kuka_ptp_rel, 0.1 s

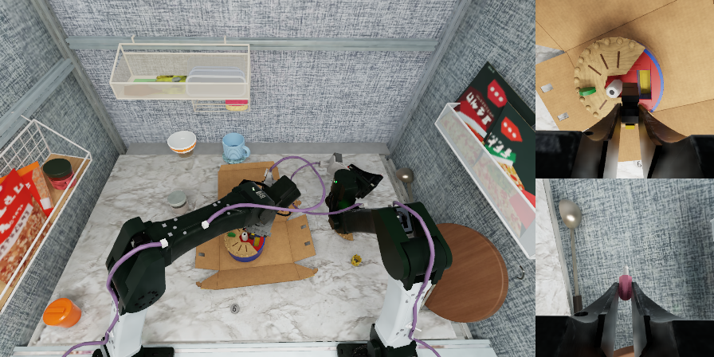R joints 11 112 54 55 55 -73, 463 -381 179, 71 -71 -2, -17 -20 97, 13. L joints -52 117 102 -58 -25 -29, 316 6 122, 50 7 -86, -26 -94 -22, 16. Camera -76 -17 806, 65 -2 -76, -2 -100 1

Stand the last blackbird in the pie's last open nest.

R: GRIP(0.0)
L: PTP_REL {A1 -0.29, A2 0.65, A3 0.29, A4 -0.07, A5 -0.13, A6 -0.68}
L: GRIP(0.0)
